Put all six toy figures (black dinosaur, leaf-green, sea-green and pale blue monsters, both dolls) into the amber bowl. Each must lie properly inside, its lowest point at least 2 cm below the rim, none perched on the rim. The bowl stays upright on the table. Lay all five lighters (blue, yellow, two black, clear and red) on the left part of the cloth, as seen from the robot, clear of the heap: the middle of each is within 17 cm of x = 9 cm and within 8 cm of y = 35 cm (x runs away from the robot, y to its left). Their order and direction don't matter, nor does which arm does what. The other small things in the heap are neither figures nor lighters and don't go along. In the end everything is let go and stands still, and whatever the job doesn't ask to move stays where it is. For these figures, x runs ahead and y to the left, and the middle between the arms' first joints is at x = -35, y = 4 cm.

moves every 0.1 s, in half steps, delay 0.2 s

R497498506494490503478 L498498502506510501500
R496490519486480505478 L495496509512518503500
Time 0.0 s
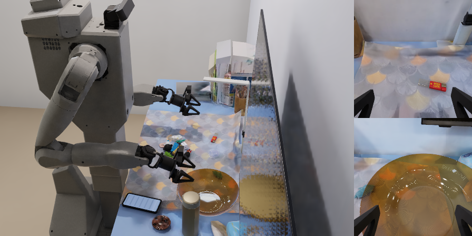C534 R520795570593536489490498401089e363782591 L532792693593536489489499401089e374782705

R492486521479470508488 L493492511520528502500
R492486519483474506500 L494492517520524502500
R490488519481472506500 L491494515522526502500
R490492523484476506500 L493494511518522502500
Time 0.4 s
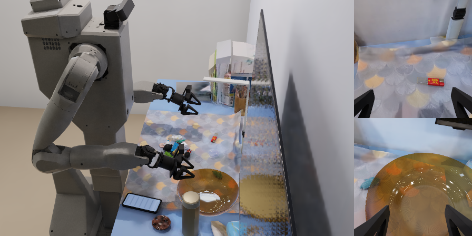C534 R520794572592539498503489401065e362781582 L531791693590538480476507403089e374781715

R489492527483470508500 L491496511518526502500
R490490521483472508500 L491496513518526502500
R489488527473462511500 L490496517522528504500
R492490521481472506500 L491496515520526502500
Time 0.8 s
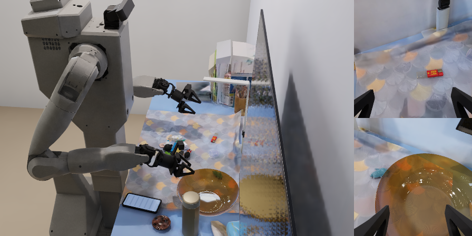C534 R518793575589545510521479404065e362779567 L529790694585543470459518410089e377778731

R489486531475462509500e527466391 L491496513522528502500
R494488521482474504500 L493500515520524502500
R491486531475462509500e539462393 L491500513520528502500
R494490521481472506500 L491498513520526502500
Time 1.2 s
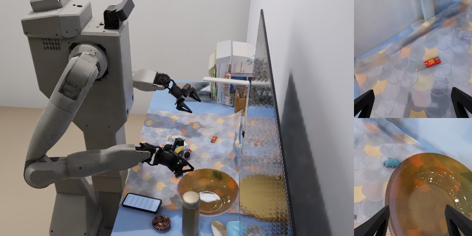C534 R516792579583552521541469414065e364774551 L527790696578550461443528423089e381772748

R489490531475460509500e550458398 L491502515522530504500
R494492519481472506500 L493502515520526502500
R491492527475464509500e557456410 L493502515522528502500
R492492521483474506500 L493502515518524502500
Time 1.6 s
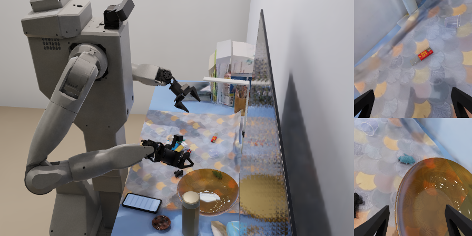C534 R514792583574560529559462429065e370769536 L525790697568556453429536440089e387765762

R489494529477462508500e560458421 L491504515521530504500
R496496517482474504500 L493506515521526504500
R494496523477464506500e567458433 L494506517524530502500
R496496517482476504500 L497502514518524500500
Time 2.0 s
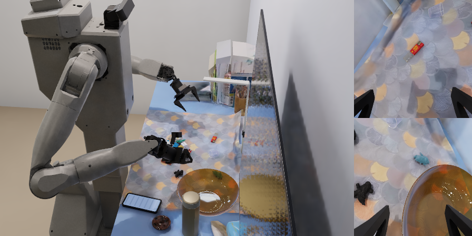C534 R512792588564568535574458447065e379762523 L523791698558564449419541459089e394756774

R489502525477464508500e571462444 L493506513522530504500
R499496510484476504500 L497506512518524502500
R492502523477462508500e572470460 L497506512522532502500
R499498512482474504500 L501500514520524500500
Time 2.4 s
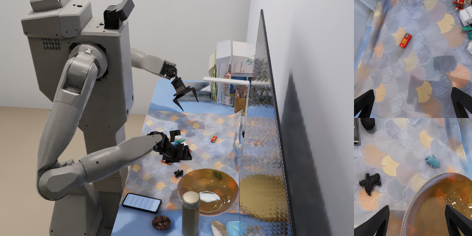C534 R510793591553576537584457467065e389757514 L520793700546572449412543481089e401747784

R494506523475462509500e574478472 L500504516526534503500
R496510521475460507500 L494510517533546505500
R498508518475462507500e571488485 L502504516524534502500
R500508516475462507500e572492493 L514494521524530498500
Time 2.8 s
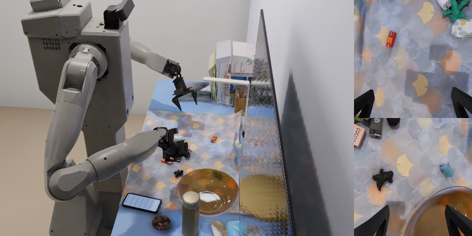C534 R508794595541583537591460490065e399754510 L517796701533581451409542508089e411739791

R503504514479468506500 L511496513518522498500
R502506516479466506500 L501502510518526502500
R505504514484472504500 L511496513516522498500
R502508518483468506500 L509498511520528500500
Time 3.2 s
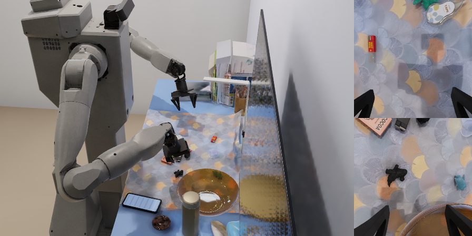C534 R506798598526591531593467518065e411752508 L515798703521588458413537533089e421732795

R498510516484474506500 L509498509518524500500
R498514522479464506500 L509498511522530500500
R503506514486474503500 L511498511518524498500
R504512518481466508500 L511498509520528500500
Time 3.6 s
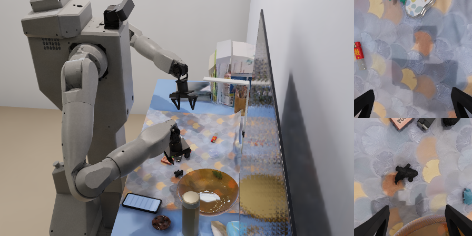C534 R505801600515596523589476540065e420753510 L514800705512594467421529553089e427731795

R503508512486476503500 L511498507516522500500
R501516514481466506500 L509502505522532500500
R499520512477462508500 L505508508528544501500
R501522510477462510500e568494519 L507508507530548503500
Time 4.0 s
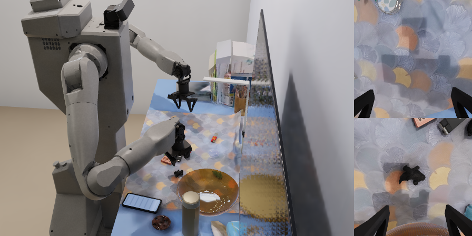C534 R504804601507599514581486557065e428755513 L513802707506597477430520569089e431733793

R509522513488478503500e549490509 L514502503522534500500
R512526501492488499500 L514498503516524498500
R508528499 L508496501508512499500
R498530502 L510494501
